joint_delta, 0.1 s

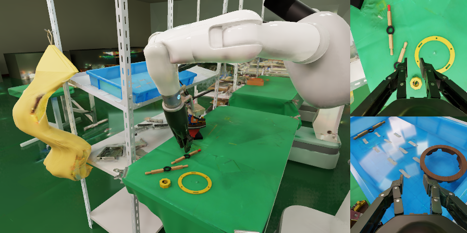R joints 129 -33 -101 76 -43 -31 37, 642 -153 368, 68 59 -45, 69 -72 9, 41. L joints -131 26 112 -48 53 89 44, 334 345 146, 4 -45 -89, -91 35 -22, 25. Camera 2 988 551, 47 -81 -35, -86 -51 0

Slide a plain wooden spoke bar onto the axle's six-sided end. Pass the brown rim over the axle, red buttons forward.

R566440432473452508583500 L447521528472500490493501
